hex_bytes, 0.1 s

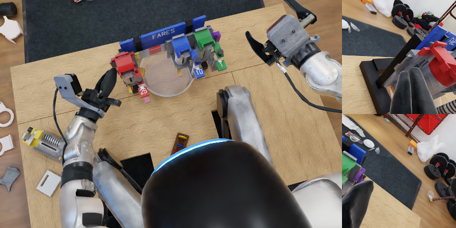R 199 478 309, -42 29 86, 67 -53 51, 85. L -150 614 243, 36 13 92, 81 -53 -24, 0. Camera 942, 0 97 22, 100 0 0

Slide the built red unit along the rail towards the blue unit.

8038028037FB8068080017F68178217EC80D7F1FFF
